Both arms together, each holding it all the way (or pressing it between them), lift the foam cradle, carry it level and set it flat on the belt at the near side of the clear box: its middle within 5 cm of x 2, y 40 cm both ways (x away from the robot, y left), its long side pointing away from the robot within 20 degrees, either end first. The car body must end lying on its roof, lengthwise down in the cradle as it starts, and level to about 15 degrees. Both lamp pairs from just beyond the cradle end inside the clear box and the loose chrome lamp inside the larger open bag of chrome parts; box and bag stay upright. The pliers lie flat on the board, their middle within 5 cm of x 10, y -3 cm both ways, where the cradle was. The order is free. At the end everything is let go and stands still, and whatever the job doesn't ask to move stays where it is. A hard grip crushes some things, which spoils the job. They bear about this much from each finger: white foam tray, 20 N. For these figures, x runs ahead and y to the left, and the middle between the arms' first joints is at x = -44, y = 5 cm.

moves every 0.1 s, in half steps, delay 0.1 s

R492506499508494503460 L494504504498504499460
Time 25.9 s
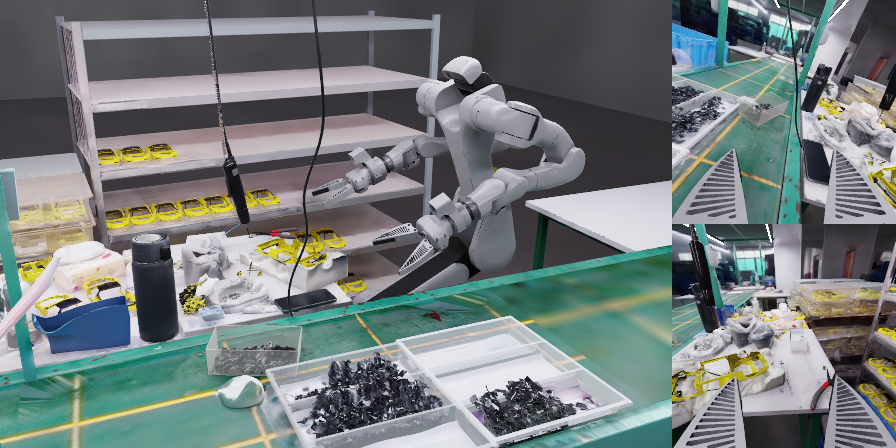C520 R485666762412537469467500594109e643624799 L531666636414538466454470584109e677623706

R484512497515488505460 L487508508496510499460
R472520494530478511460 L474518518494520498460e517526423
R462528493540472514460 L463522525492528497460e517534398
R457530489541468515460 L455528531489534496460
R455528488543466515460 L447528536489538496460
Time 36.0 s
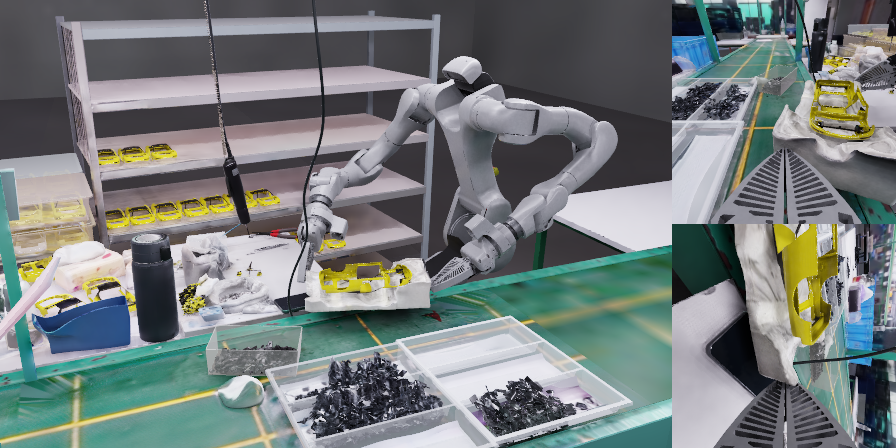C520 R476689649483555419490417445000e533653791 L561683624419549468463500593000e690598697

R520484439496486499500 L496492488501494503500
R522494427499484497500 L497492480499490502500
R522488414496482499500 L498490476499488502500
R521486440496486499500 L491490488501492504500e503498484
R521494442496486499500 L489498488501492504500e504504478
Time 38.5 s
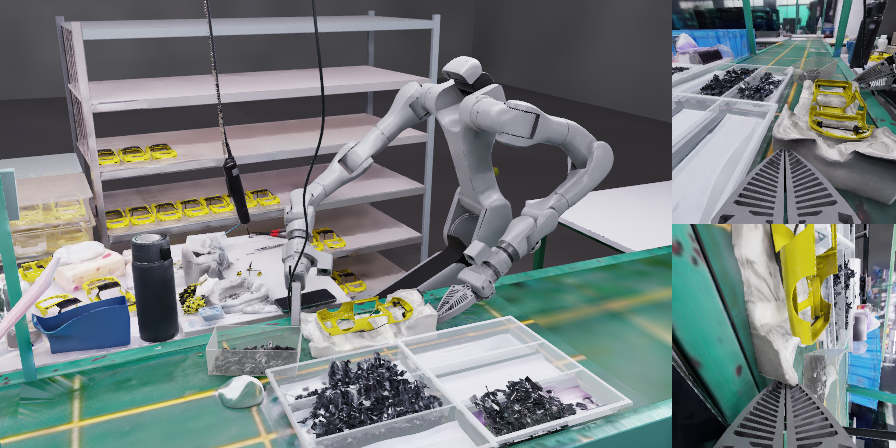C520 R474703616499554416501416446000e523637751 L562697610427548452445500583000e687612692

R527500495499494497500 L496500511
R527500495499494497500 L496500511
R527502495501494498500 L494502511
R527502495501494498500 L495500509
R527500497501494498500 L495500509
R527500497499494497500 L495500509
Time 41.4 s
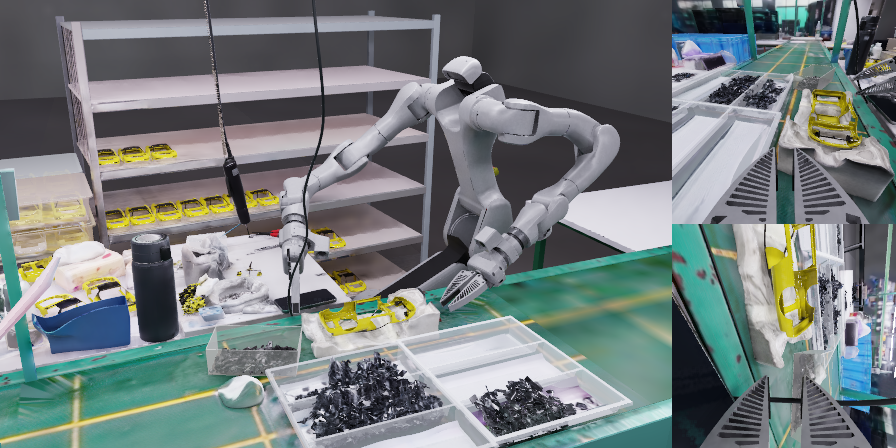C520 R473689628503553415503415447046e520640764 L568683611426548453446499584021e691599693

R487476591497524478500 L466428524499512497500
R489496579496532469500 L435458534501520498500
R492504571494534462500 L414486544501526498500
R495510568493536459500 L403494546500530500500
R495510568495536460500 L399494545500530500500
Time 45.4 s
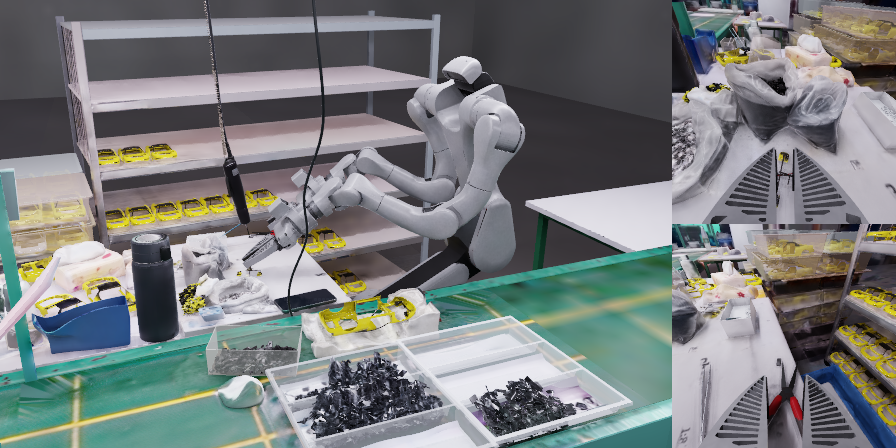C520 R443694779418556491488499599047e590661768 L431694696420559487479493597021e573655670

R503504503 L498496499
R503504503 L498496499
hold
hold
hold
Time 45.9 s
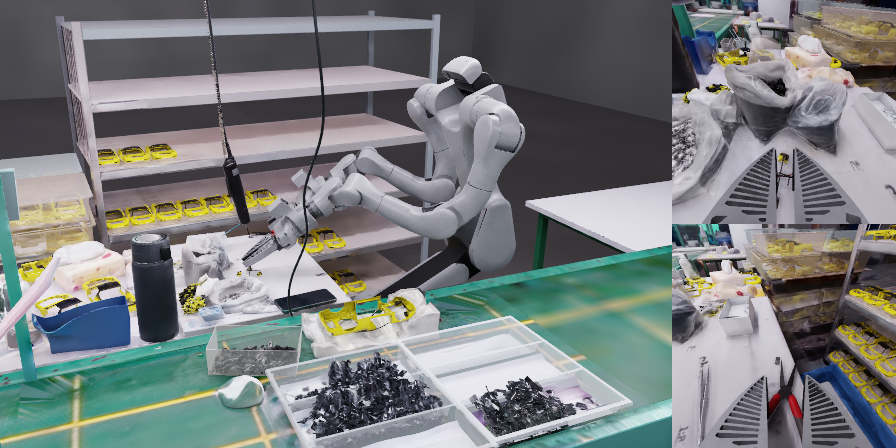C520 R443695779418557491489499599047e590661769 L431694696420558487479493597021e573655670

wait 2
R498504499 L498506499
R496508499 L498510499
R496510501 L496512499
R494506500 L496512499
R494506500e501504515 L496512499
R494508500e502504520 L496512499
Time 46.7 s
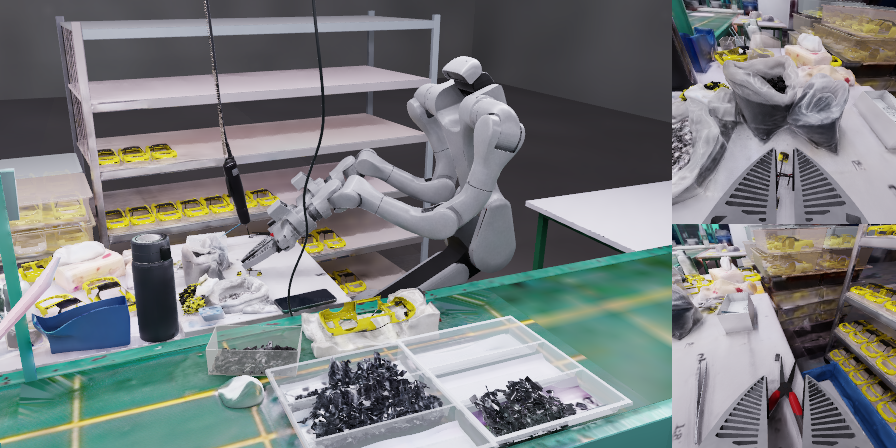C520 R443697779418557490489500599047e590661769 L430696696420559487479492597021e573654670

R494510504 L496512499
R493506502 L496508499
R496504501 L499508497
R496504501 L500510500
R496504501e505502517 L500512500
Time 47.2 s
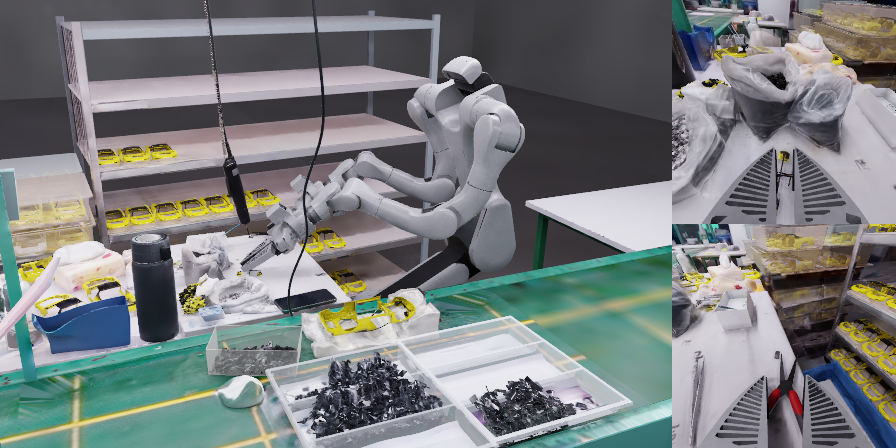C520 R442700779418557491489499599047e591662771 L429698695420558487479493597021e573654670

R497504501e505504521 L500510500
R499502504 L503508499
L503504499
R496496499
R496496499
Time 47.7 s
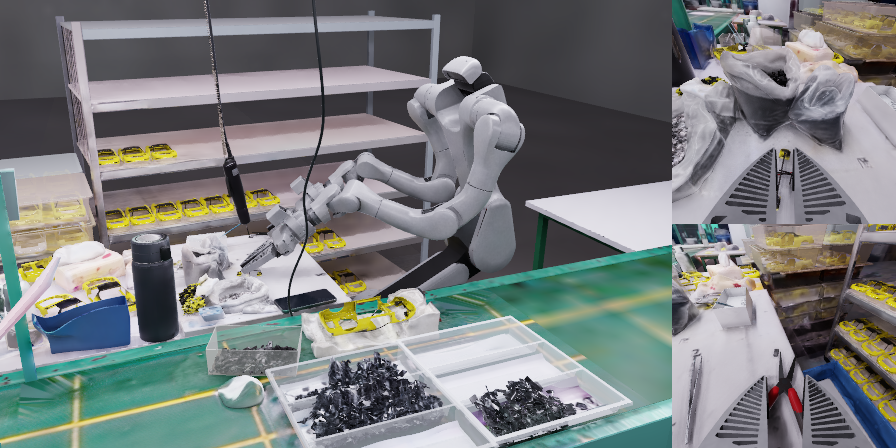C520 R442701780418557491489499599047e591662773 L429699695420558487479493597021e573654670

R496496499
R497496497
R499498497
R499498497500500500460 L499500502500500500479
R499498497500500500460 L499500502500500500479
R500500500500502500473
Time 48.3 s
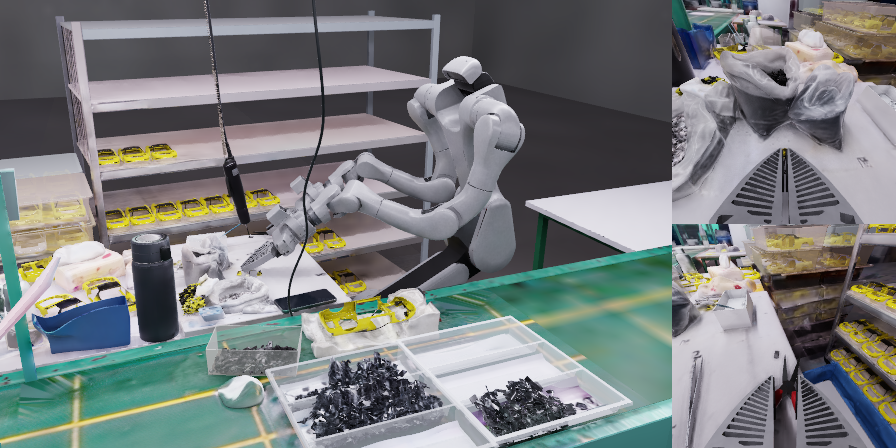C520 R442699779418556491489499599013e591662773 L429699695420558487479493597001e573654670

R502502501501502498488
R503502499501500498488
R503502499501500498489
R502502501500500500490
R502504501500500500490
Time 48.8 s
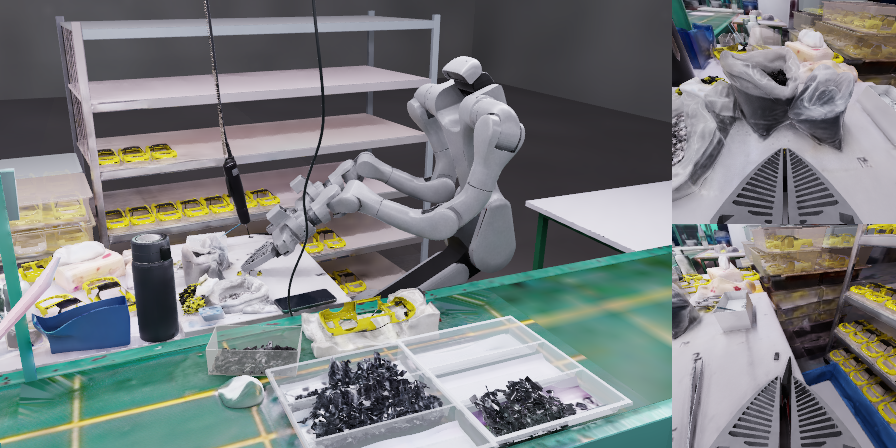C520 R442699779418557492489499599011e591662773 L429699695420558487479493597001e573654670

R502502501501500498490
hold
hold
hold
hold
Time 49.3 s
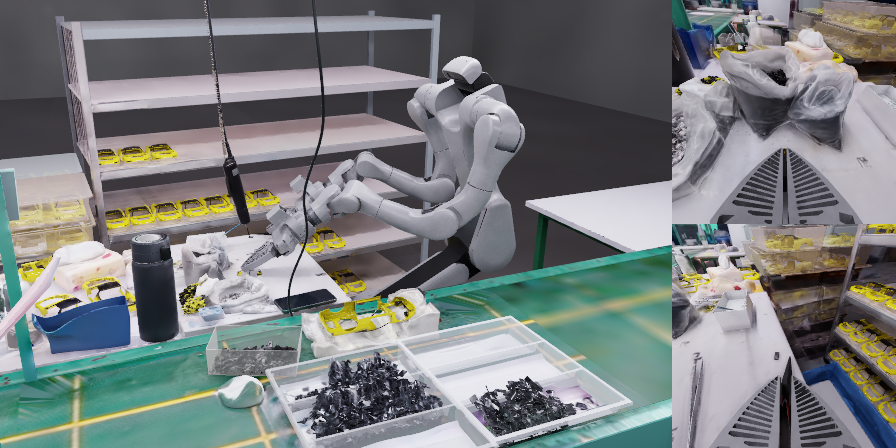C520 R442699779418557492489499599011e591662773 L429699696420558487479493597001e574655669

R503490499500500500505 L503472499500500500505
R503476499 L506442500
R503458492 L526426486499506502500
R503444486 L549426471497514501500
R503452467501492503500 L580454437495522502500
R505464451501484503500 L598474420492528504500
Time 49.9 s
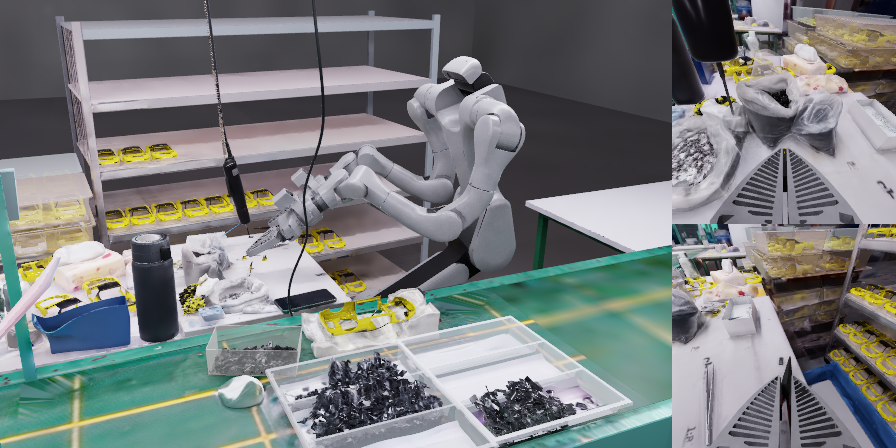C520 R444692776419557490487499599011e589662774 L438682690418557494488493599001e581655661

R509480438499478502500 L609490407490530503500
R511488427499476502500 L611490410490530503500
R514496420500474500500 L605492401491524501500
R514496420500474500500 L599496399491520501500
R513498422500474500500 L588496395495510502500e629424412
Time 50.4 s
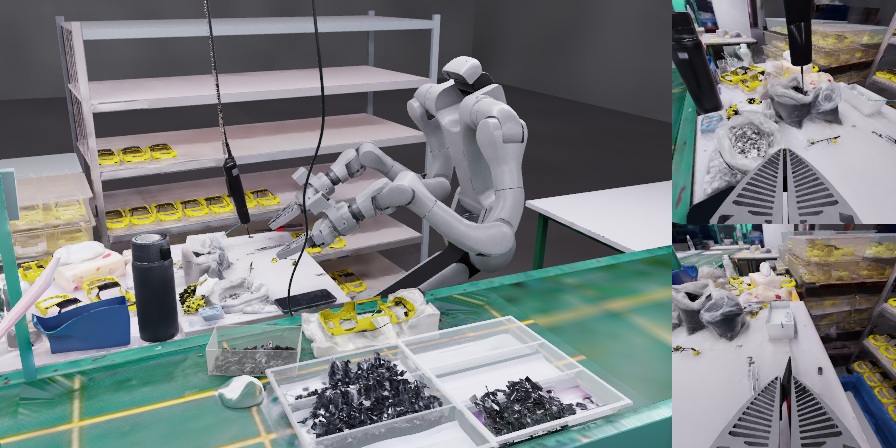C520 R447689756423557472465499594011e588663781 L464677662416553510511499599001e612647633

R512498419499474502500 L583502392497502501500e624430444
R512496419499474502500 L577504391497498501500
R510492419499474502500 L575506395499498502500
R507490420499474502500 L567508390500496500500
R508490418497474503500 L558514385501494498500
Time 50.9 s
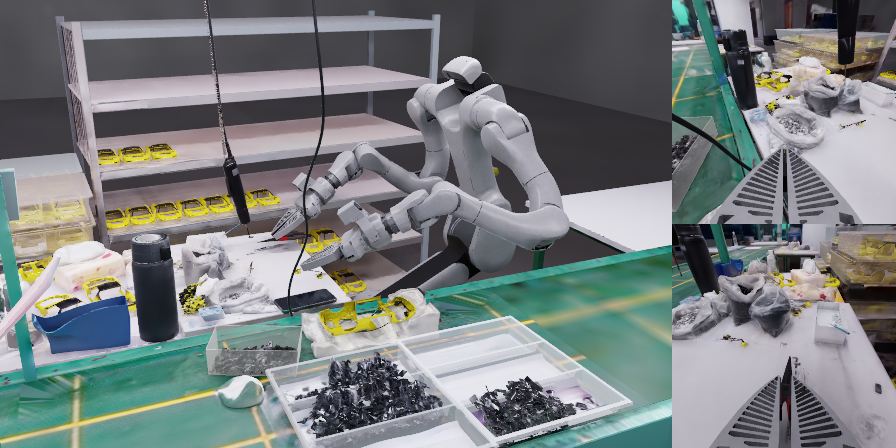C520 R451690736432558456445499584011e583664787 L481674631414550507508500600001e636633623

R508490418499474504500 L543512377501488496500
R510490419499474502500 L534510374501482492500
R510488419499474502500 L521506374501480492500
R507490420499476504500 L511504372501480492500e484498490
R507490422497476503500 L474504381501480492500
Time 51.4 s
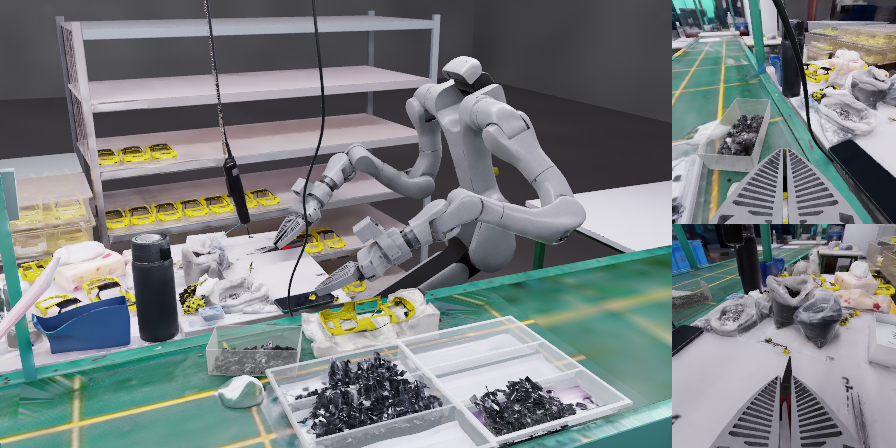C520 R454690718442558443430499571011e576665790 L488676601416555494493500600001e638628621

R508490424497476501500 L441502386501480492500
R505494438499480502500 L399494413500486494500
R504498448499482504500 L373486438499492496500
R502508458497490503500 L361478451499494496500
R501516466 L359472450499492497500
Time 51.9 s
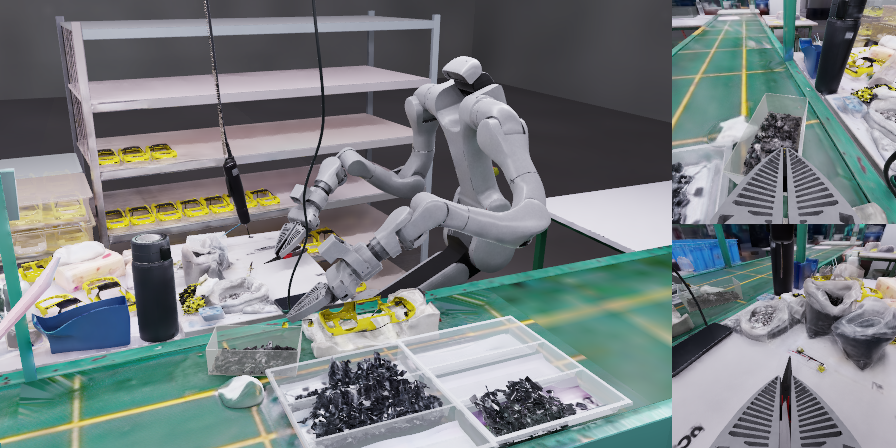C520 R457692704451557435420499559011e570665791 L465684584424563487483500599001e612627614

R503520473 L372482461500492500500
R500522481 L389498471500494500500
R500518489 L421526485
R500510494 L444542491
R499508497 L466548494
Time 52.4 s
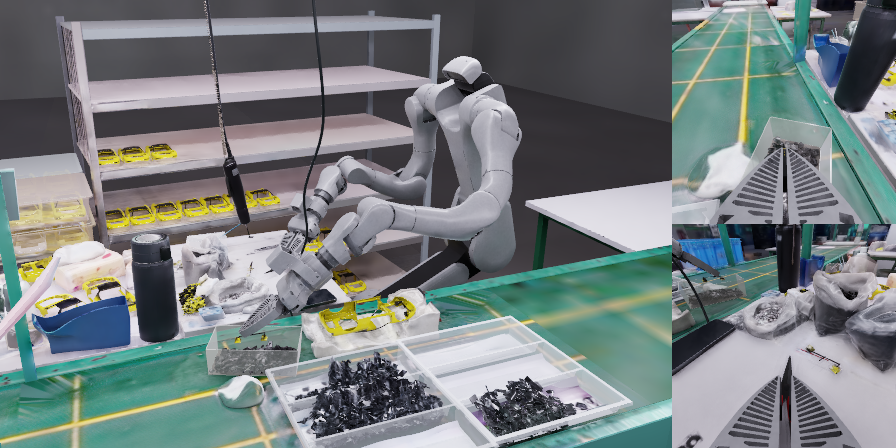C520 R457698700451557434419500559011e571665789 L442691577426565483479501598001e586623614

R499508497 L475540500
L485518501
L493502502
R499496497 L496494501
R499496497 L497496501
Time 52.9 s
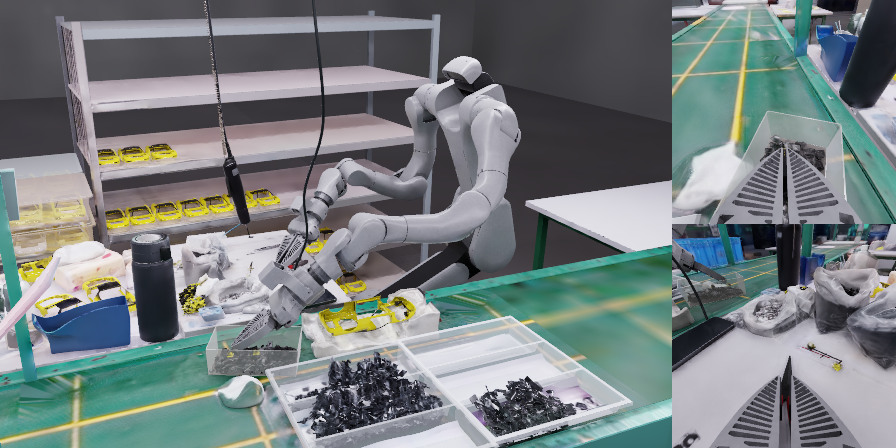C520 R457699700451557434419500559011e572665789 L439696577425564483479500598001e582623616

hold
hold
hold
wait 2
R500498500500500500518 L500496500500500500528
R500496500500500500518 L500492500500500500528
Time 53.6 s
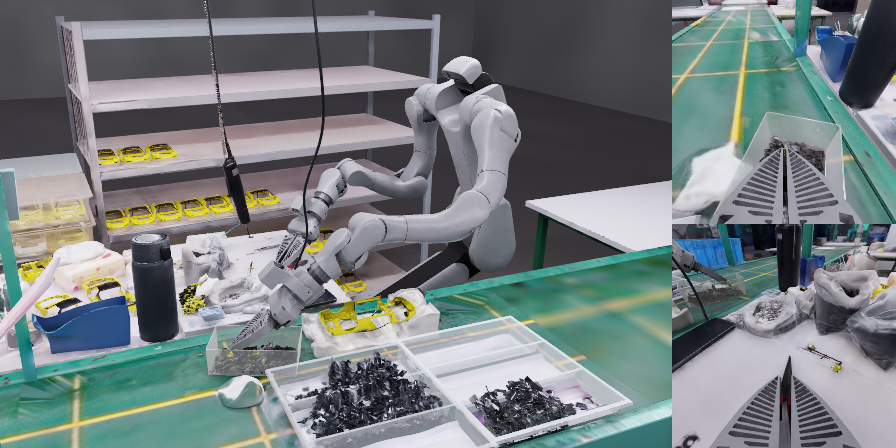C520 R457698700451556434419499559016e572665789 L439696577425564484479500598012e583623616

R500496500500500500512 L510470501500500500515
R499496502 L520448503
R502486505 L554432509
R504478508 L584424515499502502500
R505460515 L618460521497504503500
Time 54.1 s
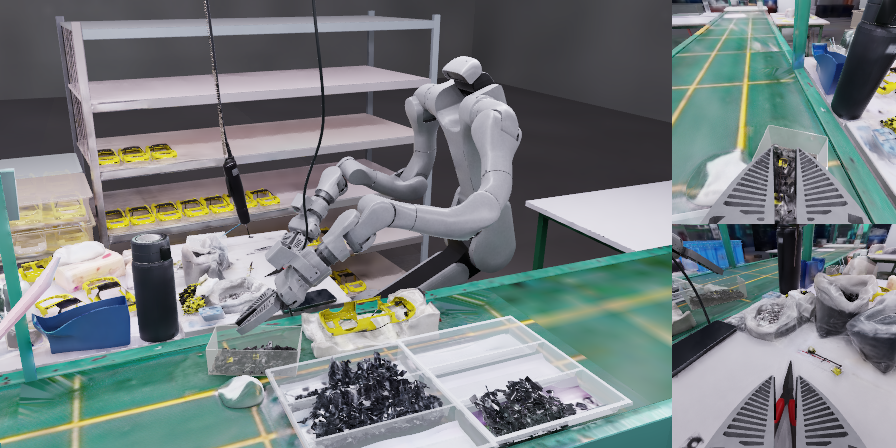C520 R458696700451556433419499559027e571665789 L447678579423561484479499598027e595624614

R503446520 L639500528497506501500
R495448538501506498500 L648524538498508499500
R489456555501514498500 L647522541499508502500
R483476566501518498500 L626524575501512504500
R476496572501520498500 L610530603501516503500
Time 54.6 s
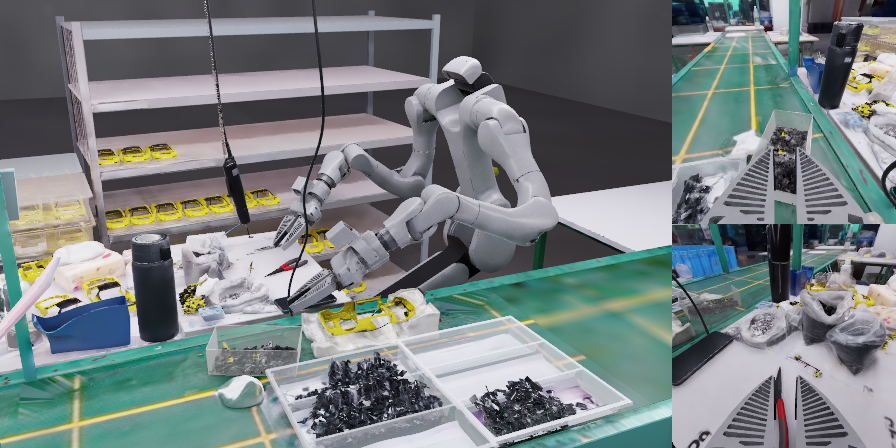C520 R456684710446556437424499565027e570665790 L479672586417555487485501599027e627627616

R475508576501522498500 L566528632501520503500
R476508574501522498500 L529524644501522503500e549520534
R478508575501522498500 L500512644502522505500e519522524
R477506577501522498500 L487506640502522505500
R477506577501522496500 L473502630501516504500
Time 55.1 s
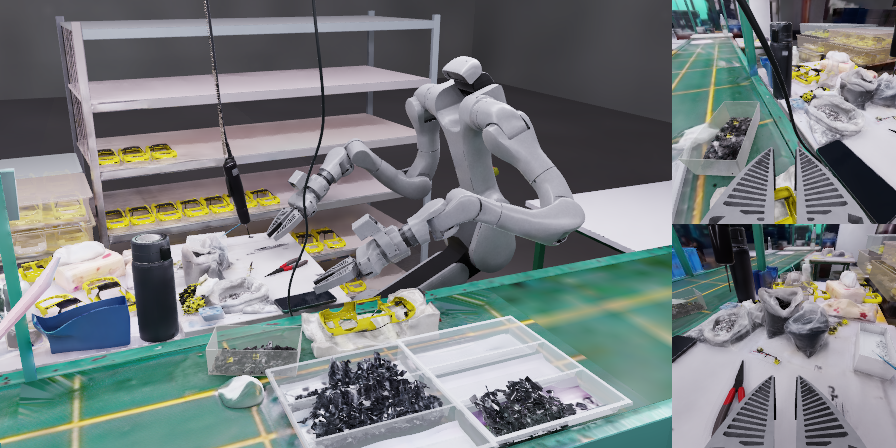C520 R449684729435556449438499578027e575665789 L485676621414551504504499600027e640631624

R475506576501522496500 L464502625499512502500
R473504575501522498500 L450500622498508499500
R476504574501522498500 L440498616499504497500
R478506575499520497500 L430492613499504497500
R475504576499520497500 L425490609499504497500
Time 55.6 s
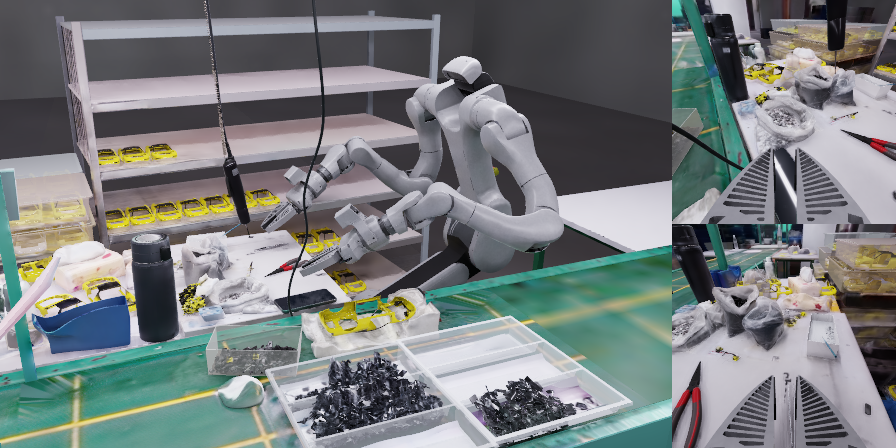C520 R442684747427557462453499588027e576665786 L473680654416554510512500599027e625639625

R476506574501522498500 L423490604498514499500
R474504574501522498500e490500473 L423494598500524500500
R474504574501522498500 L424496581498536499500
R474502567499522497500 L422494576498548499500
R474508561498520499500 L417494560496550501500
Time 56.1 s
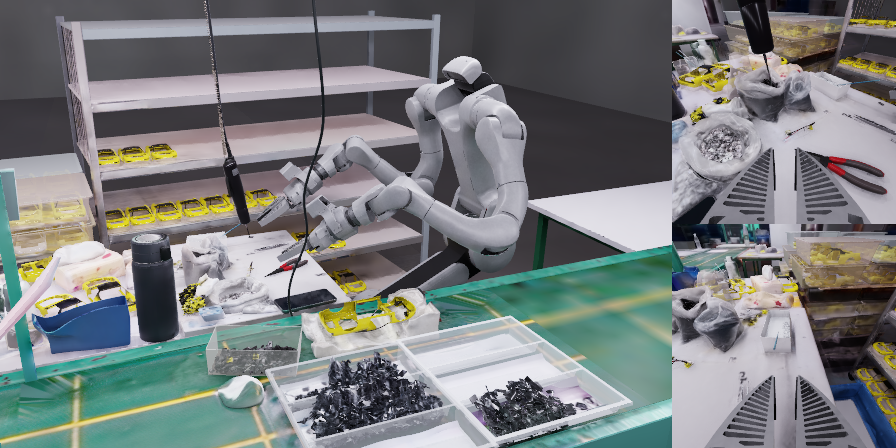C520 R435686767422558478472498596027e574665781 L455683686427557537544498590027e593637624

R475512553498520499500 L413490554494550500500
R475522534500512500500 L416488551496548501500
R476526519 L417484549497546503500
R479532512 L432502542499528504500
R481534500 L444516533501512504500
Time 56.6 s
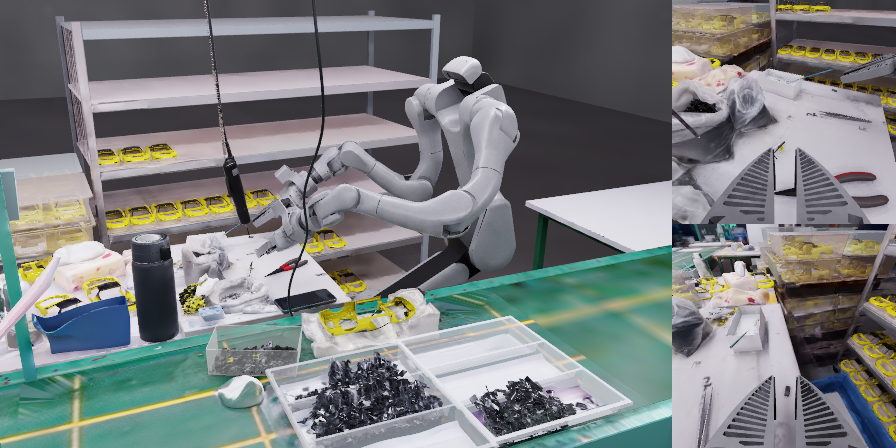C520 R430692774420558484479498598027e573664777 L440686699445559559573500569027e570624623

R486526497 L468536529
R491518497 L480538520
R494508500 L492522512
R496500499e493498489 L498508506
R498498499e493498489
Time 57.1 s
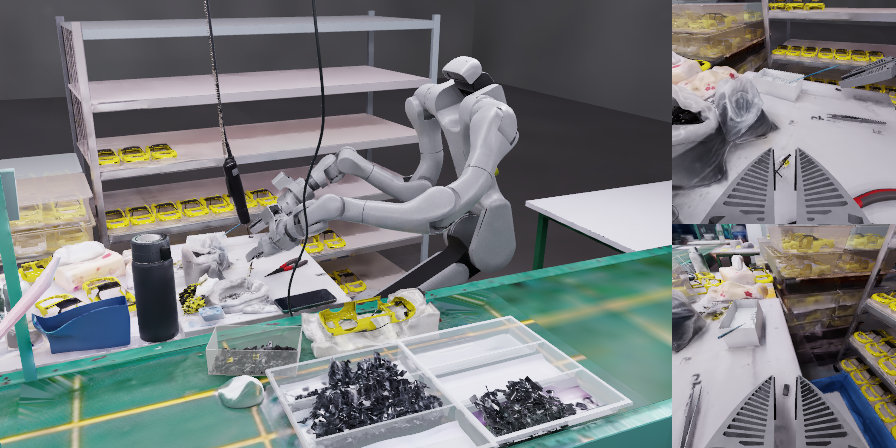C520 R428696774420558484479498598027e573664776 L435693703446558560574500567027e562624629

R496498501
R497498503
R497496503
hold
hold
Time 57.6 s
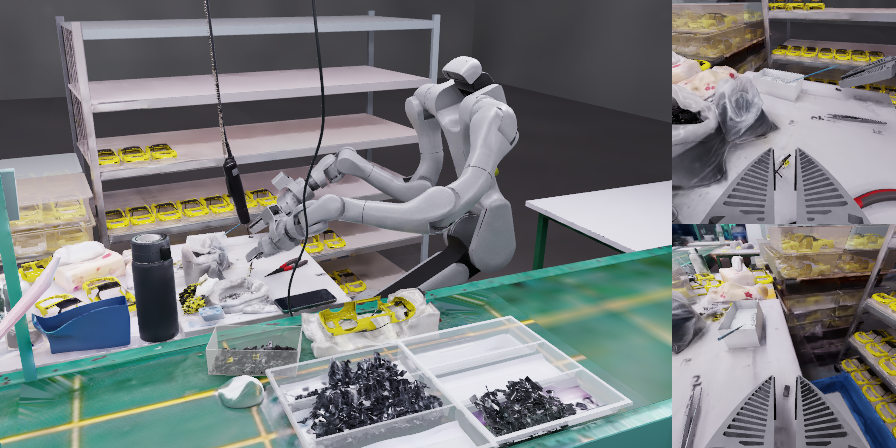C520 R428696773420558484479499598027e573664775 L435693703446559560574500567027e562624629

hold
hold
R499506502498498499495 L497504501500500500509
R497510501499496497495 L496508501500500500509
R495510496500496500495 L495510502500500500505
R496506494 L497506503
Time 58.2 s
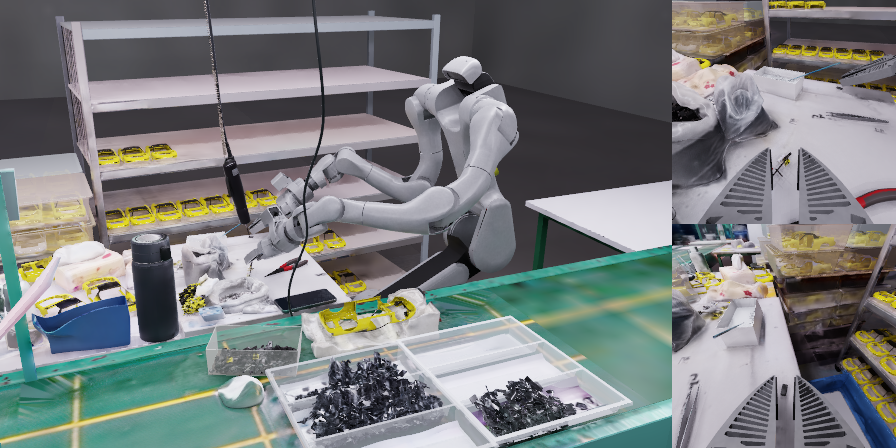C520 R427697774421559483478499597021e572664776 L435695703446559560574500567035e561624630

R496508494498496499500 L497506503
R497512497 L497508501
R492510497498496499500 L497508503
R494504494 L497504503
R498504495 L499504502
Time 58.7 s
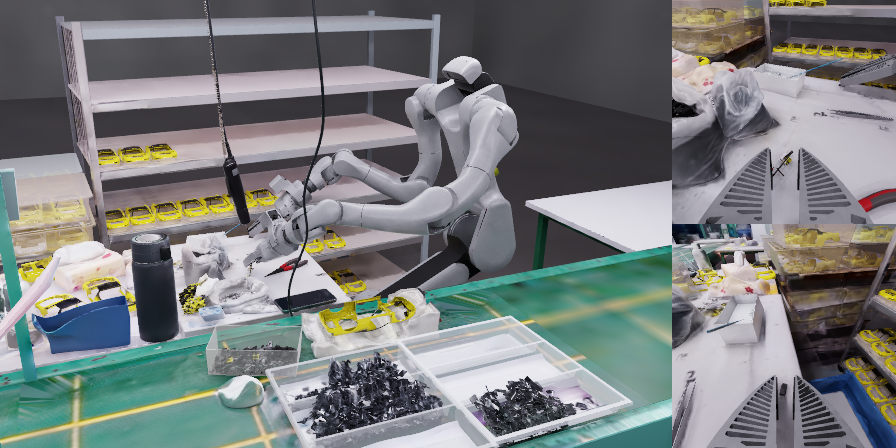C520 R426700774422559481476499597020e571664777 L434697704446559560574500567035e561625631

R500506494 L500506500
R500506494 L500506500
R502508494 L499506502
R501506496 L501502503
R503506497
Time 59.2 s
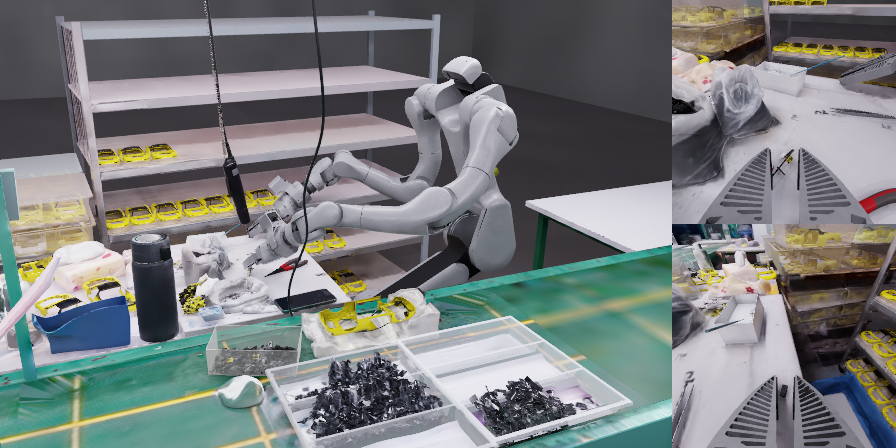C520 R425701774422559480475500597020e571664777 L434698704446559560574500567035e560625631

R503508497e504498489
R503508497e505498487
R501508496
R500500500
hold
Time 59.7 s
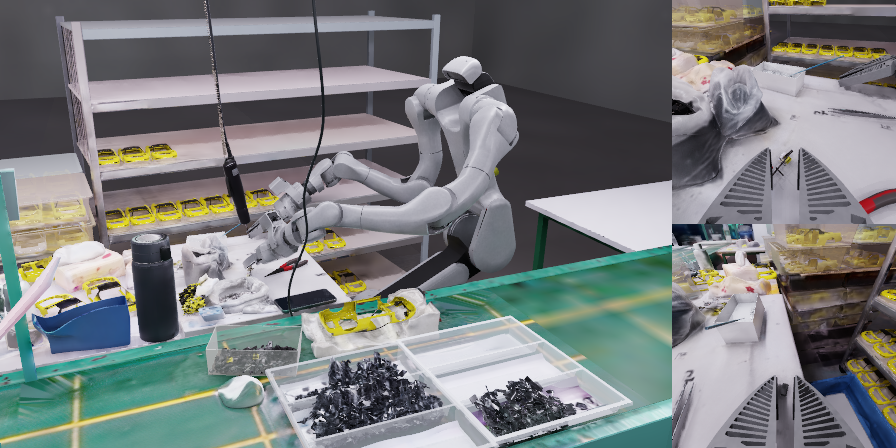C520 R426701774421559480475500597020e571664776 L434698704446559560574500567035e560625631

hold
hold
R500502500500500500495 L500500500500500500495
R500504500500500500495 L500500500500500500495
R500502500500500500495 L500500500500500500495
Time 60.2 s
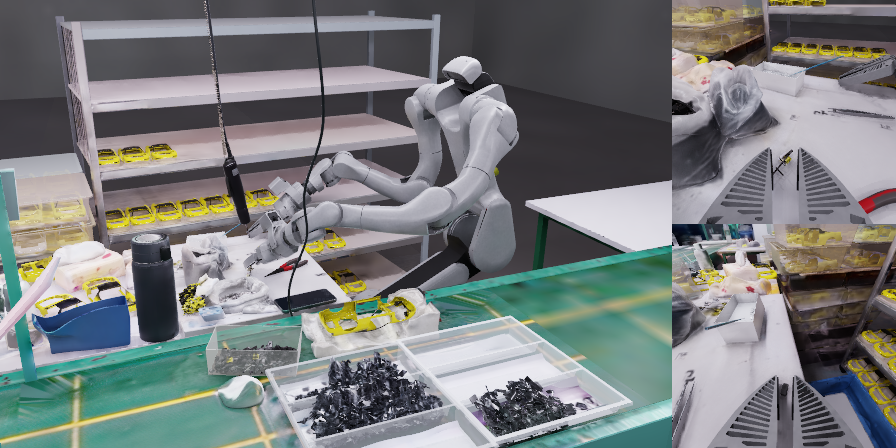C520 R426701774422559480475500597015e571664776 L434698704446559560574500567030e560625631

R500502500500500500495 L500500500500500500495
R501502498500500500495 L500500500500500500495
R501502498500500500495 L500500500500500500495
R501502498500500500495 L500500500500500500495
R501502498500500500495 L500500500500500500495
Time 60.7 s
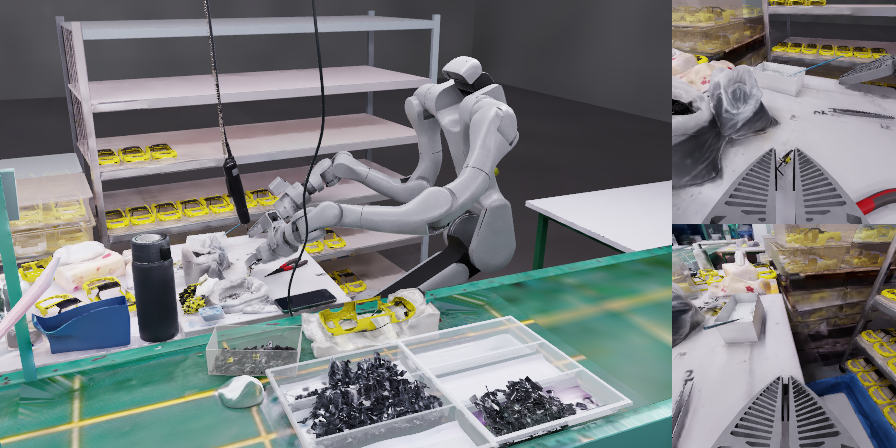C520 R425701774421559480475500597003e571664776 L434698704446559560574500567020e560625631

L500500500500500500495
L500500500500500500495
L500500500500500500495
R500502500500500500508 L500500500500500500495
L500500500500500500495
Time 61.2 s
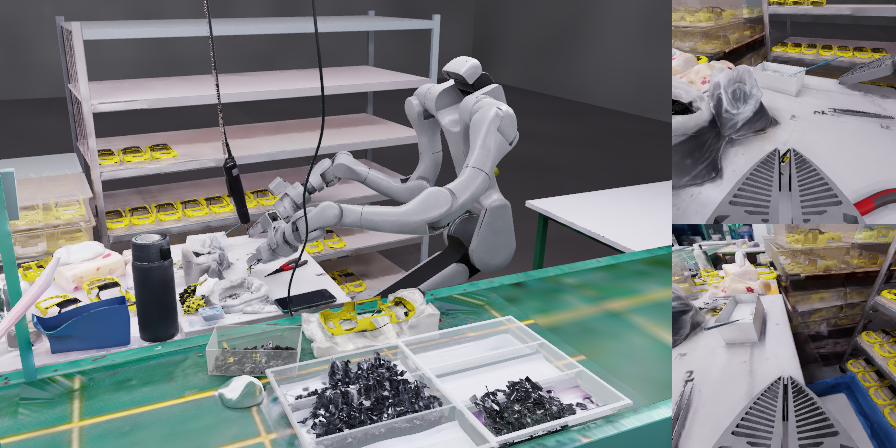C520 R425701774421558480475500597003e571664776 L434698704446559560574500567008e560625631

L500500500500500500495
L500500500500500500495
hold
hold
hold
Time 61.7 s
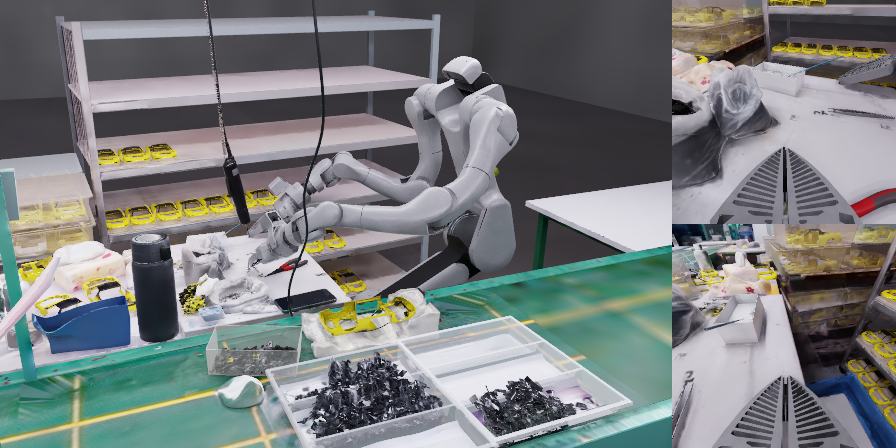C520 R425701774421558480475500597003e571664776 L434698704446559560574500567001e562625630

R504482499500500500506 L501472498500500500506
R507462498 L504442495
R511444481500498500500 L519430477501490503500
R513436464502494501500 L534434459501480503500
R518454436501486503500 L564468434500464500500
R524474415499482502500 L581490416500452500500
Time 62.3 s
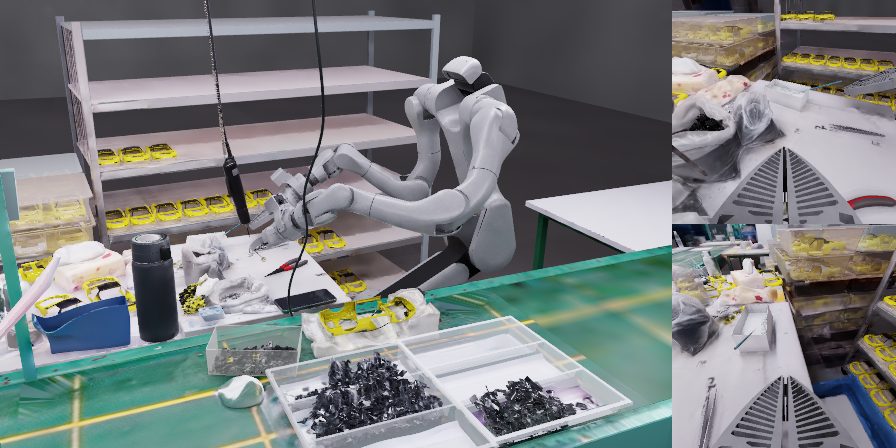C520 R429690766422558477471499596003e570664777 L438680695435555552563502578001e574628625

R530490404500480500500 L600514417501448496500
R532492403500480500500 L604518422503450497500
R532494405501480503500 L601516425503450497500
R532494405501480503500 L594514425505450498500e613580564
R530492404501480503500e507498487 L589510421504468499500
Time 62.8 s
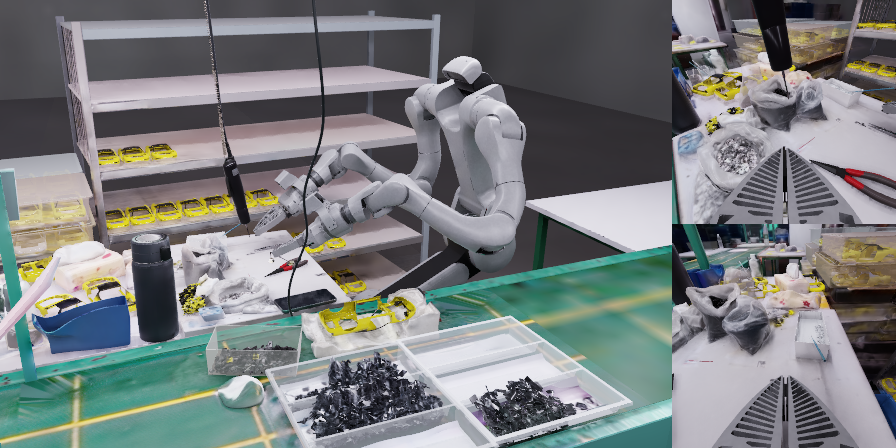C520 R438689738428558461452499588003e573664776 L461677666417553513516501599000e609641625

R527490406501480503500e501498485 L584506417504486501500
R525486399499478502500 L576502400501494503500
R523486400499480502500 L573504396501498503500
R520486403499488502500 L568508392502498501500
R520488403 L564510391502496501500
